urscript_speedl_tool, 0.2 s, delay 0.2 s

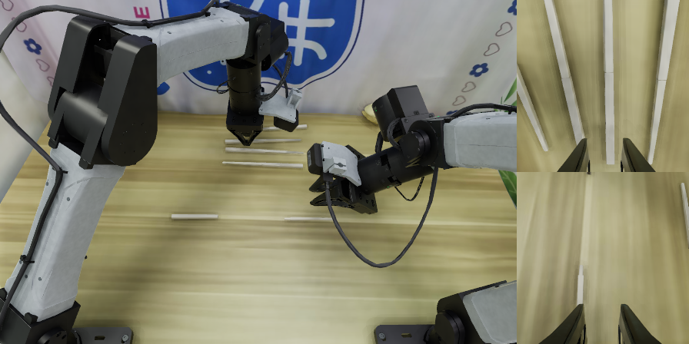R 113 491 321, -69 71 9, -1 -13 99, 24. L -13 509 477, 3 100 4, -5 5 -100, 22. Camera 555, 2 80 60, 100 -2 0

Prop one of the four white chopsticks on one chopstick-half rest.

speedl(in_tool([0.000, 0.000, 0.000, 0.00, 0.00, 0.00]), a=5) # right
rq_move(192) # right
speedl(in_tool([-0.006, 0.011, 0.058, -0.12, -0.07, -0.02]), a=5) # left
rq_move(198) # left
